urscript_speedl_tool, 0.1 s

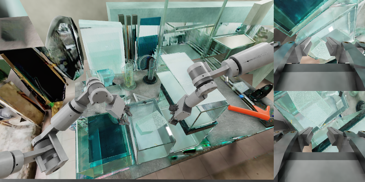R 202 643 400, -11 96 27, 34 -22 92, 39. L -45 685 413, 37 92 9, 27 -20 94, 40. Base. Camera 1062, 1 73 68, 100 -1 0

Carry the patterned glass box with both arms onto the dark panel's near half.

speedl(in_tool([-0.072, -0.031, 0.141, 0.01, -0.02, -0.28]), a=5) # right
rq_move(116) # right
speedl(in_tool([-0.098, 0.008, 0.054, -0.02, -0.09, -0.15]), a=5) # left
rq_move(114) # left
set_base([0.000, 0.000, 0.00])
